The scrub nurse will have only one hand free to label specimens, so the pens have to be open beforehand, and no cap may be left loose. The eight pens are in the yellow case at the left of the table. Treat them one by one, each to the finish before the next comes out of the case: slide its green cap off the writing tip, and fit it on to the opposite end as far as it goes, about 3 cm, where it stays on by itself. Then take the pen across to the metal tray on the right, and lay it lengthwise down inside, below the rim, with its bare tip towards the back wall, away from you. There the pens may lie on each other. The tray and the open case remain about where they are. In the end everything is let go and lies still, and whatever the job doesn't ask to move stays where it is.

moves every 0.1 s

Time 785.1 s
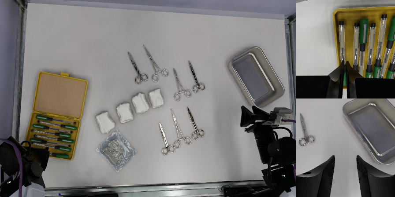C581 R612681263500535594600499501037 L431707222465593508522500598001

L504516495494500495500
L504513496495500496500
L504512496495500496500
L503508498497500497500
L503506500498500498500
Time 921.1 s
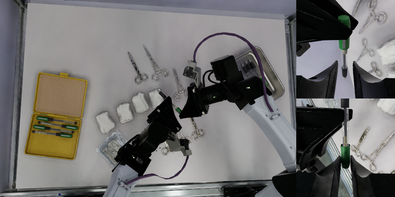C581 R549678254423560478546576545015 L543682267569541560474591468024

R505497504 L486490489
R514497507 L478484482
R517498507 L476485481
R523500507499501499490 L473486479
R527503506498502497490 L472493477496501503500
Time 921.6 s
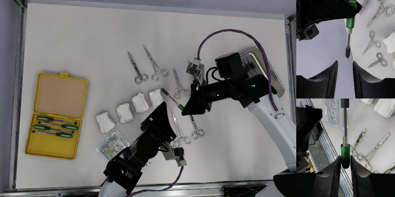C581 R552676256422560480545574549015 L536672262569534564479594473024

R524504504497502496490 L475504477494502505500
R527505504498503494490 L483509483477493491500
R531507505499504493490 L493515490461485477500
R536508507500505491490 L498521495446477465500
R540508508501506489490 L501514498440471457500
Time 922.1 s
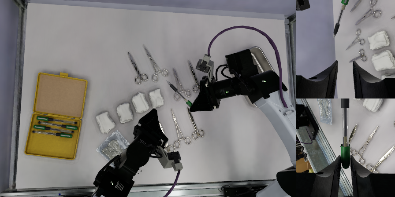C581 R559677260424563484549572549015 L530671257567537564504585447024

R541506507502506488490 L503508500438468452500
R540504506503505488490 L504509498436467450500
R540502505503505488490 L504510496434467449500
R541499504504505488490 L505509495434467449500
R542497504505505488490 L507506495434467448500
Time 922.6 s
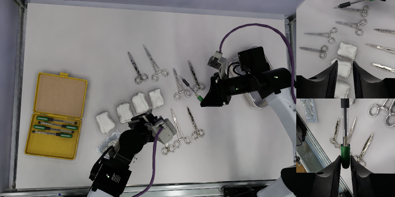C581 R570680265430570490559565548015 L529672257563540566567515427024

R542494504506505488490 L508504495435467448500
R542494503506505488490 L509502496435467447500
R542495502506505488490 L508501497436467447500
R542497502505505488490 L508499498437467447500
R543499501505505488490 L508498499438467447500
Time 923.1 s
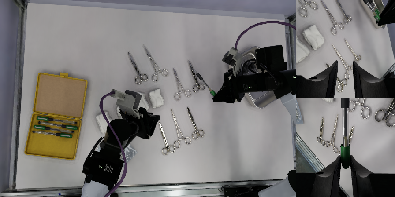C581 R580679269436577500566555551015 L529672257562546564574438473024

R540500499504505488490 L492503497451474464500
R536501497503504489490 L476508495464482481500
R533500497503504490490 L462510494475489496500
R526500495501503492490 L470509491483495501500
R527500495501503492490 L470506488486497504500
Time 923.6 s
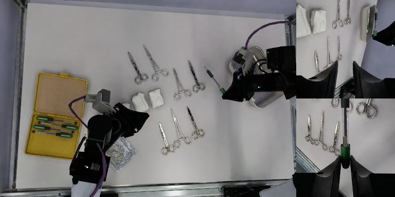C581 R590680271443582507572547551015 L519674257557555561553419524024

R528500496502503491490 L468505488486498506500
R530499496503504491490 L459505490486497509500
R533499497503504490490 L454505490485496511500
R535498499504504490490 L455508486484496511500
R533499500505504490490 L461509484484497510500
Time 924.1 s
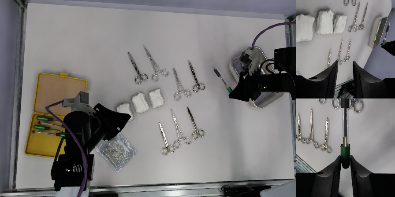C581 R597681273448585511576540551015 L503675255545568558555428542024

R534499501505504490490 L460511483483496511500
R535499501506504489490 L458512484482494511500
R531498501505503490490 L463510487484495510500
R533500501505503490490 L461514487483493511500
R535500502505503490490 L460517486481492511500
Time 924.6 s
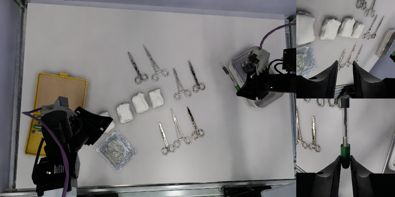C581 R604681275455588517580531551015 L489677252532580551555440558024

R531500500505503491490 L466515487483493510500
R534500501505504490490 L462514488483492510500
R535500501506503489490 L460514487482491511500
R530499501505503490490 L465512488485492509500
R533500501505503490490 L462513487484491510500
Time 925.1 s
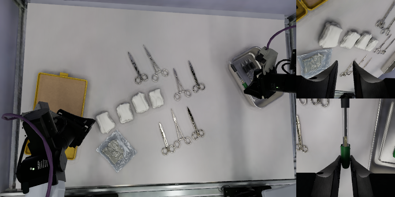C581 R612683277462590523583522551014 L475681250516589543550456574024

R535500501505503490490 L460514486483490510500
R531500500504503491490 L465512488485491508500
R533500500505503490490 L462514488485490509500
R534501501505503490490 L461516486485489510500
R530500499505503490490 L465513487486490509500
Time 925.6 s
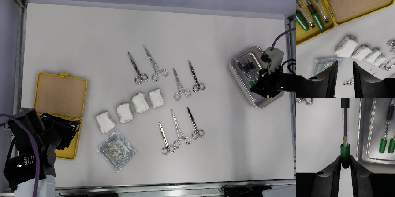C581 R620684279468591527584514552014 L461685247501594533542470586024

R532501501505503490490 L461515488486488509500
R533501501505503490490 L459516488486487510500
R531501501505502490490 L461516489487488508500
R532503500504503491490 L459519489487487509500
R531505500503502492490 L459521490488487509500
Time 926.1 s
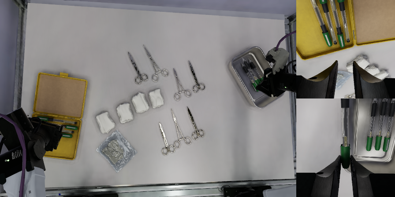C581 R627686281474591532585507552015 L448691244487597521531484594024

R530505500503502493490 L459521492490486510500
R525503499502502494490 L469516494492490508500
R521507497501503495490 L476517495493492506500
R517509496500503496490 L483520494493494505500
R516511495499503496490 L485524492493494503500
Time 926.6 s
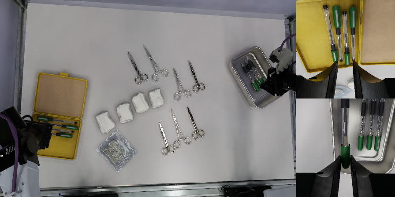C581 R631687283476590535585503552015 L438695244477596516522489597024

R516510495499503497490 L487526490492495503500
R516510495499503497490 L489524489492495502500
R515511495498503497490 L490521490493496502500
R513511494498502497490 L492519490493496501500
R512511495498502497490 L492519489493496501500
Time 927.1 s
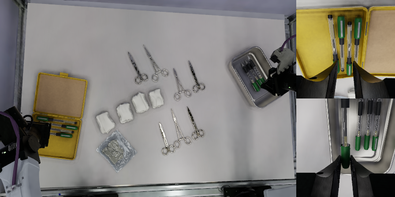C581 R633688284476590536585501552015 L435700243473595513517491598024

R512512494497503497490 L493519489492497500500
R513513494497503497490 L494519488492497500500
R512513493497503498490 L495516488492498500500
R512513493497503498490 L497514488493498500500
R512513492496503498490 L498512488493498499500
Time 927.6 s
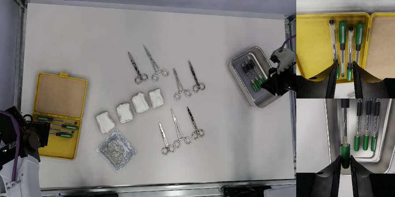C581 R633689284476590537585501552015 L433702244471595512515492598024

R511511493497503498490 L499511488493498499500
R511511493497503498490 L499511488493499499500
R510510494497503498490 L499511488493499499500
R507507496497502498490 L500510488493499498500
R504503499 L501507490494500498500
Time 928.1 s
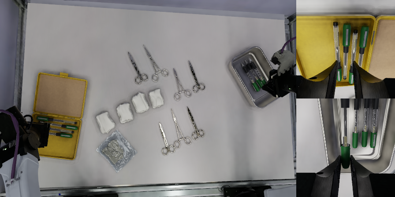C581 R636691282478591535586501550015 L432704242471595509514494599024

R501502500 L502503493496500499500
L502500496
L502499498
R499498500
R499498500
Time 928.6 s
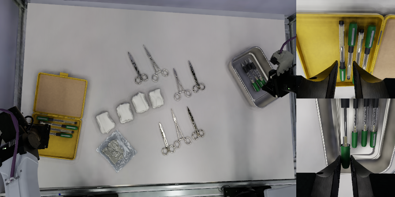C581 R637692282480592534587501550014 L433706240472596506513498599024

R499498500 L501499501
R499498500 L500498502
R499498500 L500498502
R499498500 L500498502
R499498500 L500499502
R499498500 L500499501
R499498501
R499498501 L499499501
R499499501
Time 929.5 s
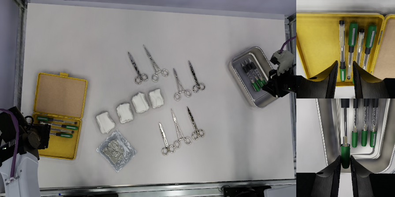C581 R637691282480592534587501550015 L433706240472596505513498599024

hold
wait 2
R501515501 L501507499498500498493
R501527501 L502513497496501497493
R501529501 L503515497495501497495
R500536500 L504519495494501496500
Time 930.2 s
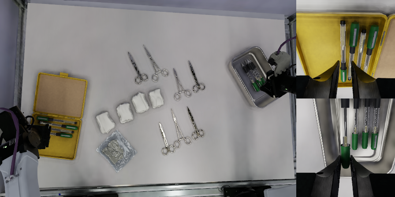C581 R637696282479592534587501550014 L433707239473596503513500599018

R501533501 L504519495494501496500
R501529502 L503517495494500496500
R501526502 L503516496495501497500
R501523502 L503515496495501497500
R501520502 L503513496496501497500
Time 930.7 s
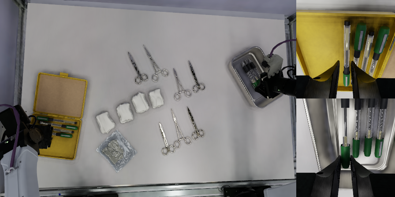C581 R637704282479592534587501550014 L434712238476597498513505599018

R501519501 L503513496496500497500
R501518500 L503513496496500497500
R501518499 L503512497496501497500
R500517498 L503510497497501498500
R500516498 L502508498497501498500
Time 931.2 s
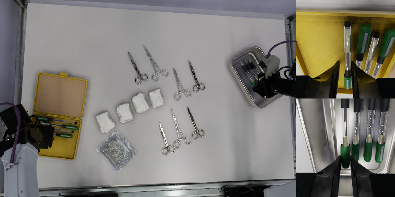C581 R637707283480592535587500550014 L435714237478597496513507599018

R500514497 L502506499
R500512497 L501506498
R500510497 L501506499
R500510497 L501505499
R500509497 L502505499
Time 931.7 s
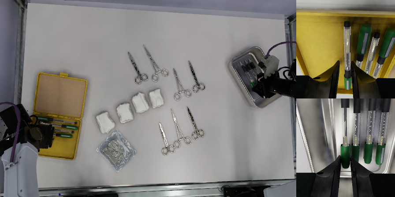C581 R637708283480591535587500550014 L435714237478597495514508599018

R500509497 L501505499
R500506498 L501505499
R500502499 L501505499
L501505499
L501505499
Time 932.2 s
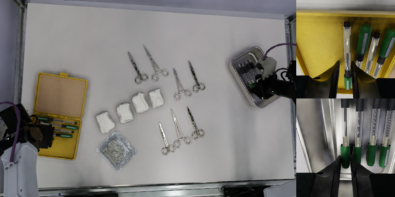C581 R637711282479592534587501550014 L435714237478597495514508599018

L501505499
L501505499
L501505499
L501505499
L501505499
L501505499
L501505499
L501505499
R500499500501500500514 L501505499499500499481
R500499500501500500507 L501505499499500499481
R500498500501500500506 L502505497498500499489
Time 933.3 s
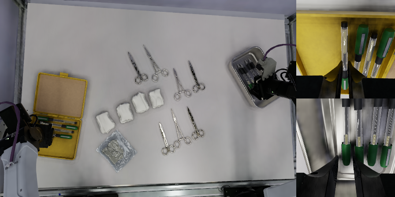C581 R637711282479592533587501550023 L435714238478598496514507599007

R500496502 L502505496498500499493
R500495503 L502505496498500499493
R500496503 L502505496498499499493
R500496503 L502505496
R497476501 L506482498
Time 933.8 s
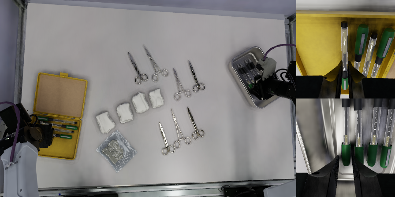C581 R637711282479592534587501550021 L435714238478598496514507599007

R494456500 L509460499
R485440497498500503500 L521442506503505496493
R476430496497500506500 L530429515510510495493
R463437489492500511515 L546432520515514493493
R449450478486499515515 L557441521517516490493
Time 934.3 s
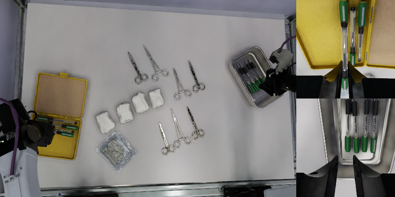C581 R635692284477590538587501550024 L440698242480598503521501598007

R444466472483498517512 L559457520515516489493
R444476471482498516500 L555468519515514489493
R449483472483499515500 L547473520515511491493
R450486474484499514500 L545475522517510491493
R449488477485498514500 L546476525519509492493
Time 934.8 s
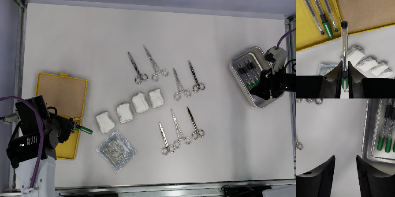C581 R616679277461589524582523552036 L460688250493597522541483590007

R451490479485498513500 L544479525519508492493
R450491480486497514500 L546483525519507491493
R449494480485497514500 L546485526520506490493
R451498481485497513500 L545486526520506490493
R450499481485497513500 L546484528521505490493
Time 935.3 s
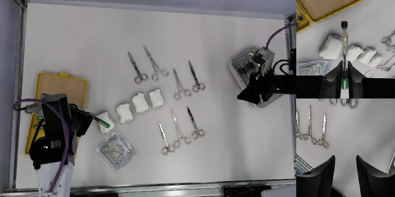C581 R600674271448584514575538553036 L476686257502593537549466580007

R449500482485497513500 L547482530523504490493
R450501482485497512500 L546481530523504490493
R450502483485496512500 L547480529523503488493
R450502484485496512500 L548478530524502487493
R450502484485495512500 L549477531524502487493
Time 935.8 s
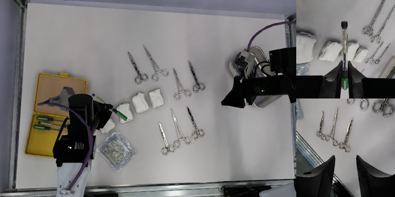C581 R584672266437578502567553553036 L492686265512584553552449569007

R463502487487497509500 L537477525520501489493
R464503487488497509500 L537475525520500488493
R462503486488497509500 L538477524520499487493
R456504485488496510500 L547480522520499486493
R462506487489496508500 L538482519516499488493
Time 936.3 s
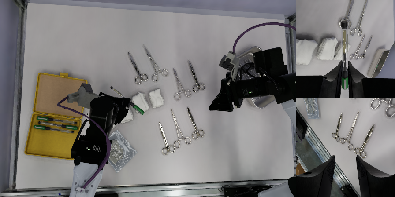C581 R572670261430571492558563551036 L507684271522572566549434557007

R461509488489496508500 L537481520516498488493
R461512489489496508500 L538482519516497487493
R459513489489496509500 L543484516516497487493
R463513489490496508500 L539485512514498488493
R467515489490497506500 L531482510513497488493
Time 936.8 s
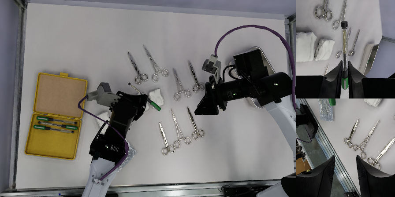C581 R560671258425564485550570551036 L521684274528562573543424548007

R473517492491498504500 L523480508512496488493
R476518493492499503500 L522481504511496489493
R477519492492498502500 L521484501509497490493
R480518492492499502500 L518486501508497491493
R482516493493499502500 L515486502507497492493
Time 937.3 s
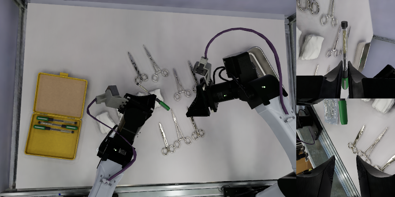C581 R554672256423562483547573550036 L527682274531556577538418544007

R484516493493499501500 L513487503507497492493
R485516493493499501500 L512487502507498493493
R485515493493498501500 L512488501506498493493
R485516493493498501500 L512488501506499493493
R488515493493499500500 L510488501505499493493
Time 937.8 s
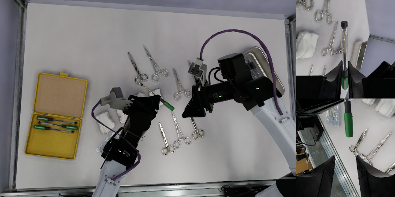C581 R551674256422560482545574550036 L531682274531552579535416541007

R490514494493499500500 L507488502505499494493
R492514494493499500500 L504489502504498495493
R494513494493499500500 L504489502504499495493
R494513494493499500500 L504489502504499495493
R494513494493499500500 L504489502504499495493
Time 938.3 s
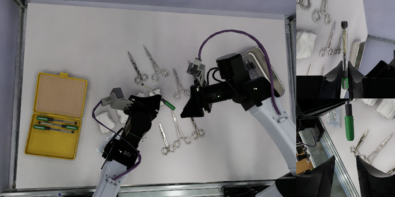C581 R550674255422560482545574550036 L532681274531551580533415541007

R495512494494499499500 L504490501504500496493
R496508495496499499500 L503492501503500497493
R498503497 L501495501
R500498498 L500496501
R501498500
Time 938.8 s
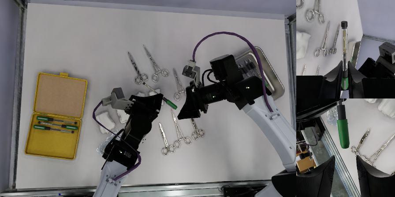C581 R548678254423559478545576546036 L533679274533547582530412538007

R501498500
R501498500
hold
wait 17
L509500493500503500493
L518500488500505500493
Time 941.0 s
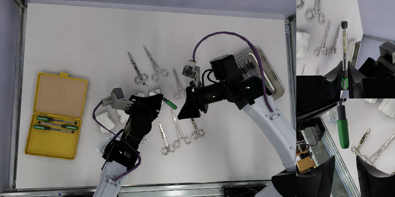C581 R548677254423559478545576546036 L533679274533547582530413538007

R500500500500500500494 L525500482500507500493
R500500500500500500494 L529501479500509500493
R501500500500500500487 L520501486500506500493
R501500500500500500491 L509501493
R500500500500500500494 L503501498
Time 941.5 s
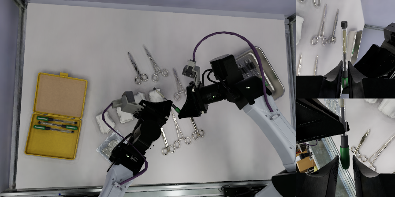C581 R548677254423559478545576546023 L541679269540547579533413535007

L502501499
L502501499
L502501499
R500500500500500500478
R500500500500500500478
R500500500500500500486
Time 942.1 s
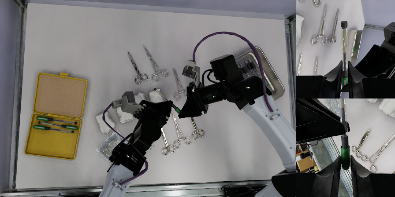C581 R548677254423559478545576546015 L541679269540547579533413535007

R501500500500500500486
R500500500500500500486
hold
L492500506500497500493
L484500513501493501493
L474500519501491501493
L469500522500489501493
L466500524501488501493
L468500522500489500493
L475500516500493500493
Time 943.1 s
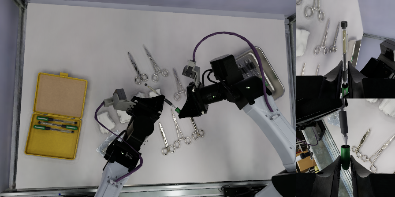C581 R548677254423559477545577546015 L533679274533547582531413538007

L479500513500494500493
L483500510500496500493
L490500506498504497493
L493500504496511495493
L495500503494518493493
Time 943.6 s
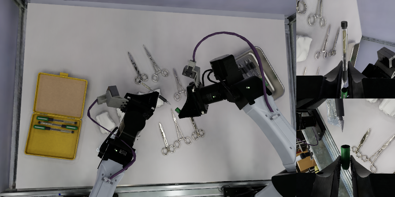C581 R548677254423559477545577546015 L528679276534547581528412539007

L500500501494522492493
L505501499493526492493
L508500497494527492493
L508499496494528492493
L507499495494528492493
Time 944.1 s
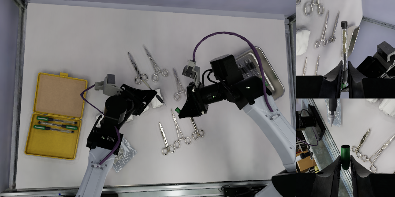C581 R548677254423559477545577546015 L528679277555548568527412540007

L506499495511531508493
L504499495528534523493
L502499495544536535493
L500499498554537542493
L498500499558537545493
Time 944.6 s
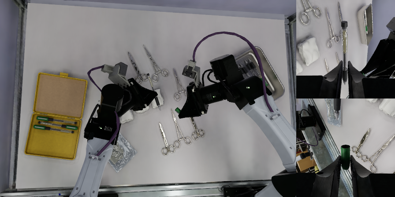C581 R548677254423559477545577546015 L530680276566547558560420496007

L498498499561537546493
L498493501563537546493
L496489505565536546493
L495489507566536546493
L495492506565535547493
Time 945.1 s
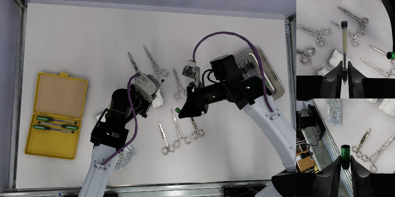C581 R548677254423559477545577546015 L531680274568543559571476434007

L494496505564535547493
L493499503563534548493
L494498504564534547493
L495495506565534546493
L496491507566535545493
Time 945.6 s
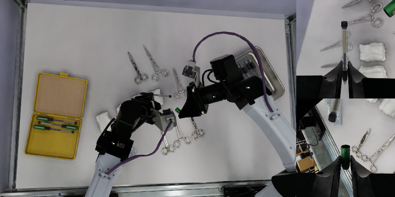C581 R548677254423559477545577546015 L530683273570542557521565427007

L497488508566536545493
L502486506551528533493
L506486504535521520493
L509487501520515510493
L511491499511512504493
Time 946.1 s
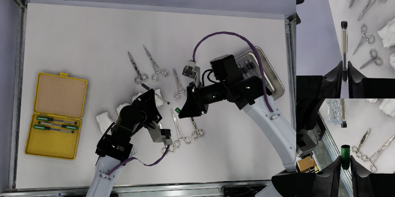C581 R548677254423559477545577546014 L530681275573540556478590464007

L512495496506511502493
L511496496503509500493
L509497498502507500493
L507498499501505499493
L506498500501504499493
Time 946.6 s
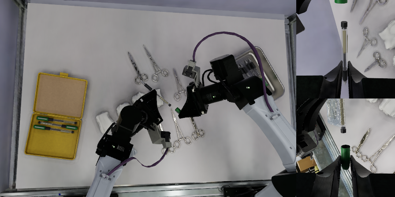C581 R548677254423559477545577546014 L531681274575539553474591468007

L505498500500504499493
L505498500500504499493
L505498500500503499493
L503499502
L501499502
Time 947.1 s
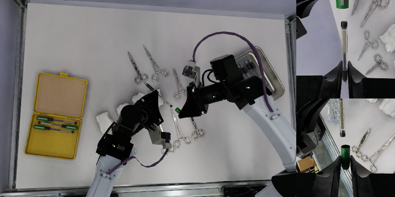C581 R548677254423559477545577546014 L533680273577539551474592469007

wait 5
L500501500
L504501500500500501493
L505501500
L504501500
L503503499
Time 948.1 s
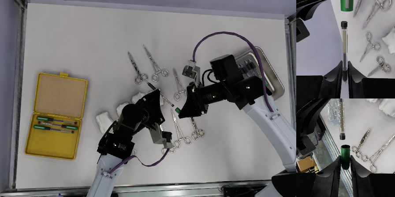C581 R548677254423559477545577546014 L534679274578538550474592470007

L501504499
L501504499
L500504499
L500503500
L499503500
L499503500
